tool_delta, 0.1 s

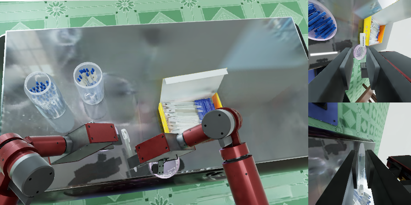R 31 754 127, -73 64 -24, -61 -77 -19, 10. L -32 729 173, 65 73 24, 69 -69 21, 20. Camera 883, 10 92 37, 99 -11 0

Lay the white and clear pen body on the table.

R500500500500500500498 L498506501496498498501
